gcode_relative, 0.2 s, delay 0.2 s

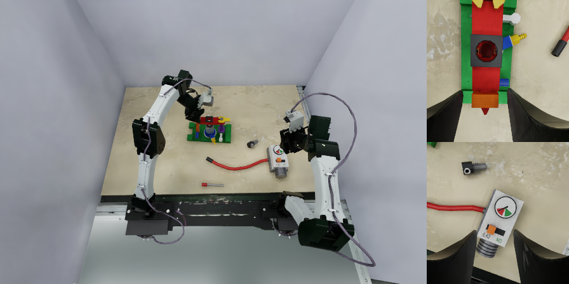R 243 -302 208, 65 26 -72, 40 -92 3, 44. L 424 76 153, -6 -62 -78, -100 7 2, 53. Camera -163 8 966, 48 0 -88, -1 -100 -1

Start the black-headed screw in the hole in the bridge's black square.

T1 G91 G1 X9.9 Y5.6 Z-8.6 A-4.7 B2.2 C6.7 S43.9
T2 G91 G1 X-3.5 Y19.7 Z-2.5 A-3.4 B2.0 C7.3 S53.8
